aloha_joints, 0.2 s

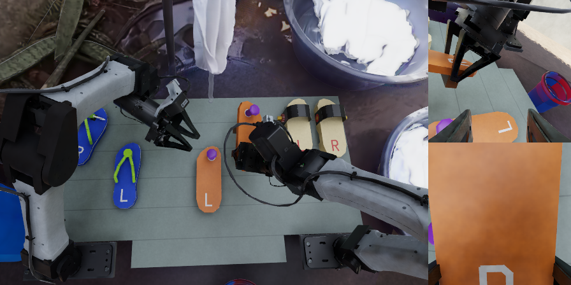R joints 44 87 38 -11 1 51, 246 -109 184, 39 33 -86, -5 -93 -38, 70. L joints -24 130 93 -82 73 91, 264 38 270, -52 -81 -25, -80 37 47, 44. Camera 55 3 883, 31 -3 -95, -3 -100 2
[-0.426, 2.271, 1.629, -1.435, 1.279, 1.586, 0.45, 0.759, 1.517, 0.666, -0.193, 0.026, 0.883, 0.71]

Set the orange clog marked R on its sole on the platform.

[-0.426, 2.271, 1.629, -1.435, 1.279, 1.586, 0.46, 0.835, 1.470, 0.648, -0.334, 0.114, 0.957, 0.30]
